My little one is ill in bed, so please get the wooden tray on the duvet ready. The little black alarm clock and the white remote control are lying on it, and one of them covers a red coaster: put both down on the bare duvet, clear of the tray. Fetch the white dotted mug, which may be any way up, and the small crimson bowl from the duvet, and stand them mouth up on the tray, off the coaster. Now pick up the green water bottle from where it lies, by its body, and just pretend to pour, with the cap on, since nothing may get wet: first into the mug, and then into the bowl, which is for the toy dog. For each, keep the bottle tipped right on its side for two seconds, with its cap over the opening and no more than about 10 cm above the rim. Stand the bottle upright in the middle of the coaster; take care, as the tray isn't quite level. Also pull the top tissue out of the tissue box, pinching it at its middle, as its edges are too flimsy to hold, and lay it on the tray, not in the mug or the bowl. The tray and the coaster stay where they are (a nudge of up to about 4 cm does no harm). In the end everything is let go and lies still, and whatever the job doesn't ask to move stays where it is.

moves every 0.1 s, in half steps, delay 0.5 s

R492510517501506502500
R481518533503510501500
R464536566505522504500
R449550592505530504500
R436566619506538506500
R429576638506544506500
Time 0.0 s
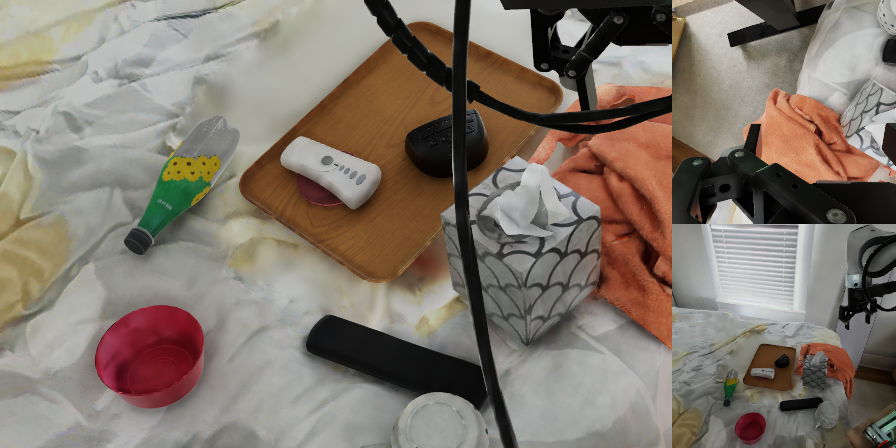C552 R532626361513597481408519533088e544520264

R427582649506546506500
R427586656506548506500
R425586657508548505500
R423586658508548505500
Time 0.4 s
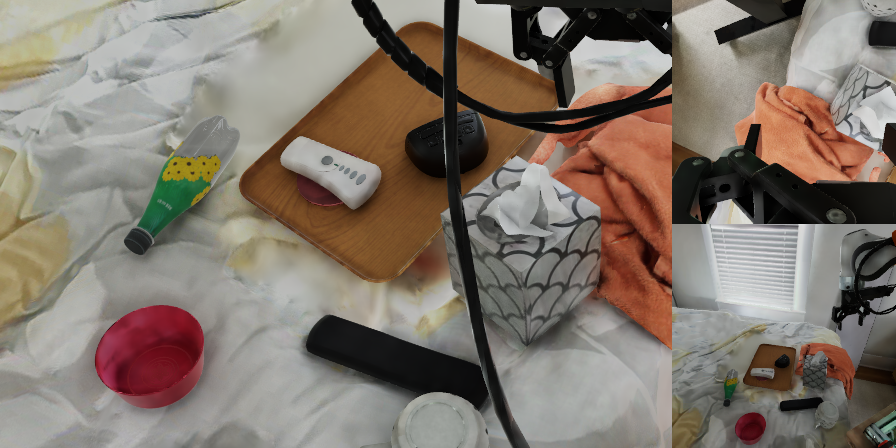C552 R527630369511598484411516542088e545519271

R422584657509550504500
R419584656509550504500
R420592653510550501500
R425600650511550498500
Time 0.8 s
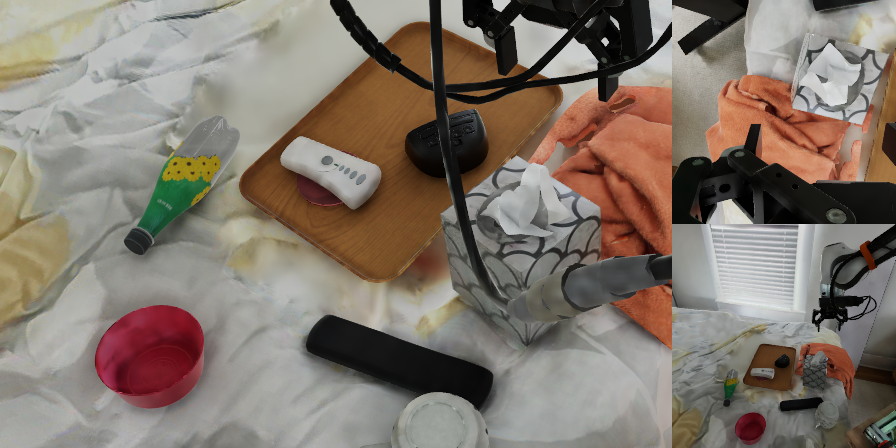C552 R515643391503599488423510564088e547523297

R435622632508542497500
R446642615508534497500
R459660595505526497500
R467670583505520497500
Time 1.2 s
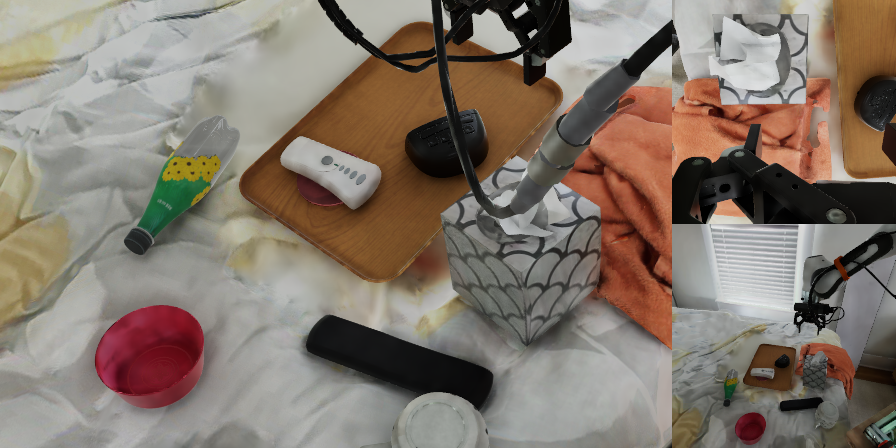C552 R506653409498600493438505579088e547531316

R477656567505516497500
R482640557505512497500
R489606545504508495500
R492580536504506495500
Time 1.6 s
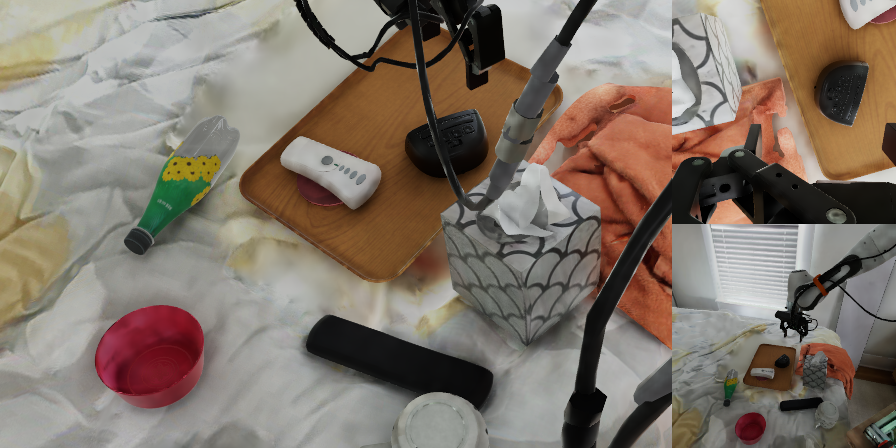C552 R496670425497600497455501589088e543546333

R497550528504504495500
R498532523504504495500
R501518516504502495500
R501508513504502495500
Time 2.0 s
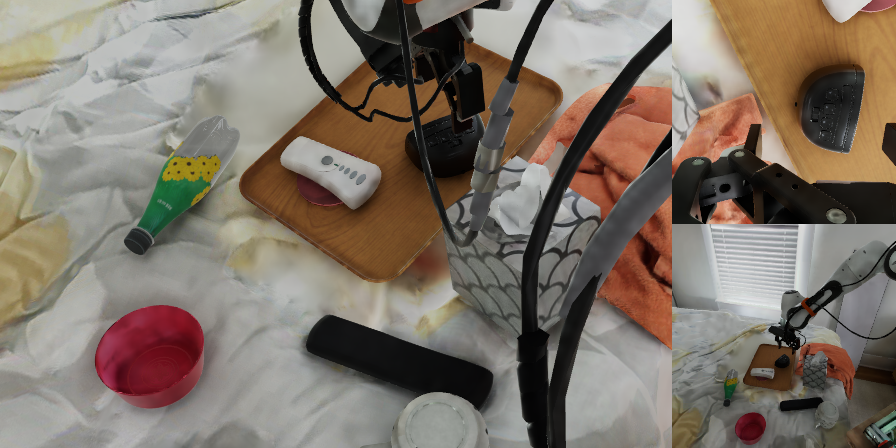C552 R493693432496600498461500592088e539561344

R504504510504502495500
R504504510504502495500
R505504508503502493500
R505504508503502493500
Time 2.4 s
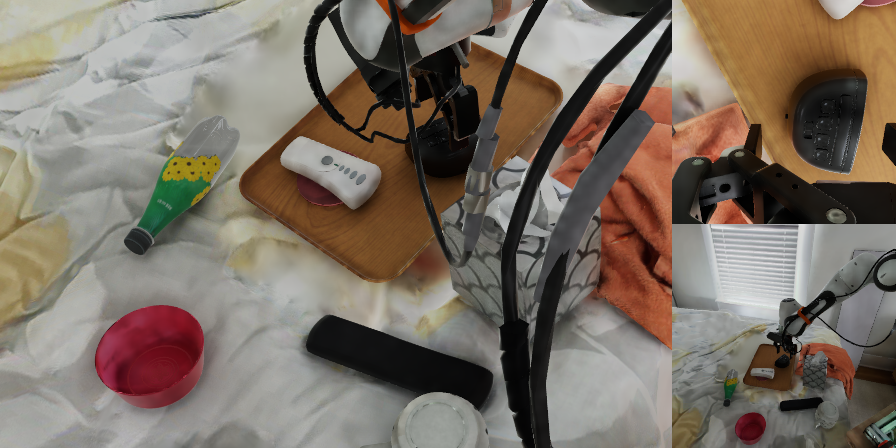C552 R491701435496600498462500593088e537569348

R503504505
R502504503
hold
hold
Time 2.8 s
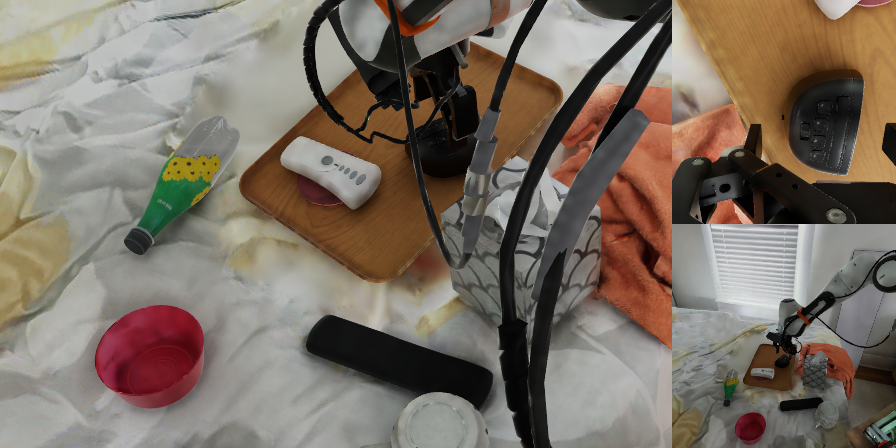C552 R491702436496600499462500593088e537570348

hold
hold
hold
hold
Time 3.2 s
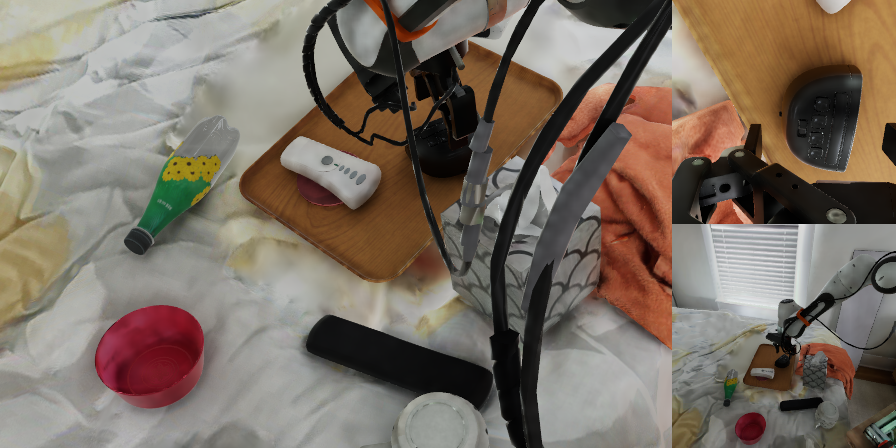C552 R492702436499600500463499593088e536570348

R501512502498502501500
R502524506
R503548508498504501500
R503566508
R500568507
R496564509
R494548509
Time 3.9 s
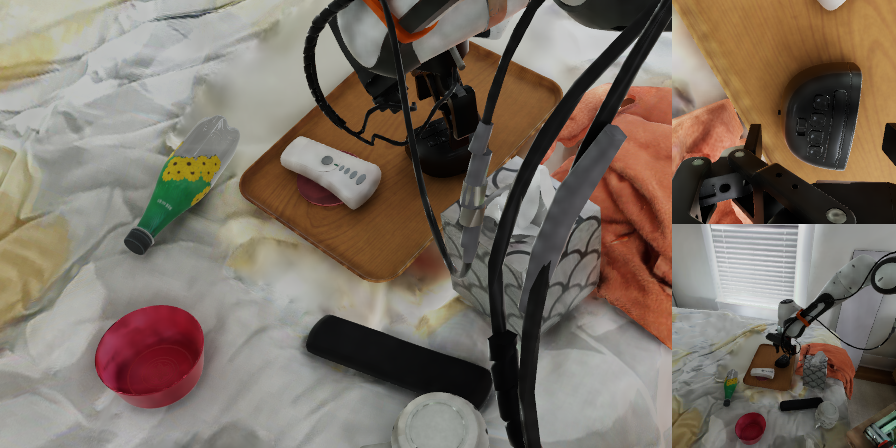C552 R492703437499600500464499593088e535572348

R492534510
R494520509
R495512508
R497506507
